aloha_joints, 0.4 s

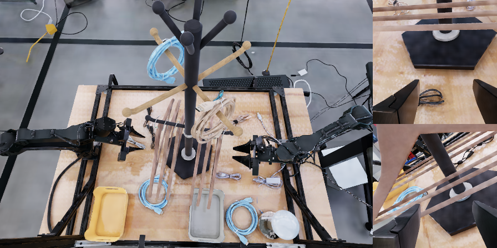R joints 27 36 9 12 31 37, -33 -182 160, 11 96 -24, 87 -21 -44, 46. L joints 14 30 8 -8 10 13, 22 210 104, 1 -87 -48, -100 4 -9, 46. Camera -308 11 1026, 42 1 -91, 2 -100 0
[0.237, 0.522, 0.148, -0.148, 0.179, 0.222, 0.57, 0.463, 0.637, 0.154, 0.217, 0.549, 0.644, 0.58]

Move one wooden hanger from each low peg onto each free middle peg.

[0.391, 0.481, 0.112, -0.025, 0.368, 0.456, 0.58, 0.497, 0.679, 0.160, 0.297, 0.609, 0.734, 0.58]
